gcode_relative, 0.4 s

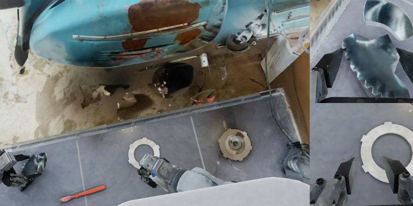R 268 44 35, 38 43 -82, 75 -66 0, 39. L 325 397 26, 19 -63 -75, -87 -47 17, 73. Camera 100 29 1191, 31 -5 -95, -15 -99 0

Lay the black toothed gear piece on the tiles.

T1 G91 G1 X0.6 Y-0.2 Z0.2 A0.0 B0.0 C0.0 S39.1
T2 G91 G1 X0.1 Y-0.1 Z-5.9 A0.0 B0.0 C0.0 S32.6
